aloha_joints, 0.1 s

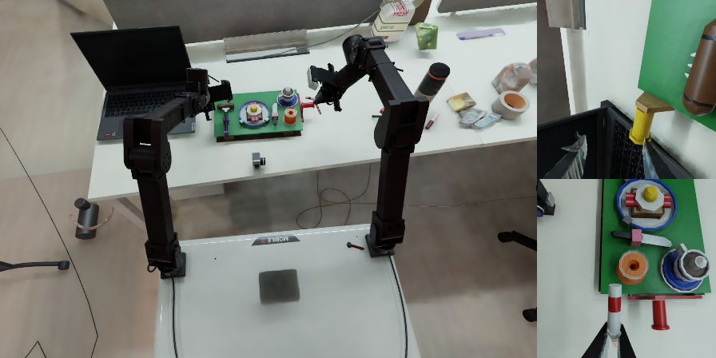R joints 2 124 120 -75 -36 -82, 453 -179 153, 9 59 -80, 100 -6 7, 7. L joints -15 123 92 -7 -12 78, 585 197 97, 77 0 -63, -63 -8 -77, 45. Camera -198 31 886, 46 -3 -89, -10 -100 -2
[-0.262, 2.149, 1.604, -0.130, -0.214, 1.368, 0.51, 0.043, 2.161, 2.093, -1.317, -0.623, -1.431, 0.08]

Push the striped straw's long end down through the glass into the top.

[-0.255, 2.179, 1.604, -0.109, -0.200, 1.432, 0.50, 0.055, 2.163, 2.104, -1.292, -0.678, -1.381, 0.00]
